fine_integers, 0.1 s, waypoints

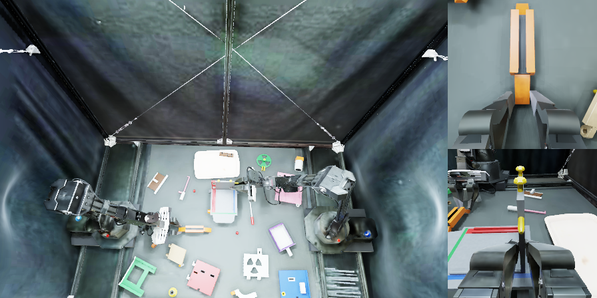R 173 -38 85, 0 94 -33, 100 -1 -3, 6. L -12 191 21, 0 -49 -87, -100 -1 0, 17. Camera -212 12 1254, 44 -1 -90, 2 -100 2
17308,-3779,8476,-14656,-14260,-10101,598,-1226,19086,2058,19394,-19245,5085,1747

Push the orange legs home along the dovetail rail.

17118,-4078,7692,-14828,-14453,-9913,0,-1240,18999,2429,19434,-19189,5074,0
